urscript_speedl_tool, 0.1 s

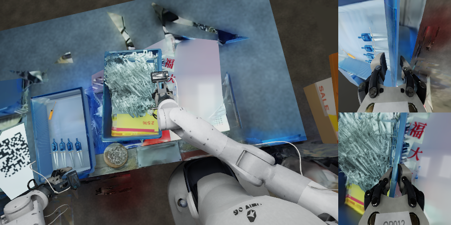R -116 838 210, -28 72 63, 96 24 16, 9. L -537 852 -172, 9 91 40, 19 38 -91, 36. Camera 896, -9 99 12, 100 9 0

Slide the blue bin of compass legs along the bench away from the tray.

speedl(in_tool([0.004, 0.005, -0.002, -0.02, -0.06, 0.01]), a=5) # right
rq_move(255) # right
speedl(in_tool([-0.003, -0.003, 0.002, 0.00, 0.00, 0.00]), a=5) # left
rq_move(183) # left
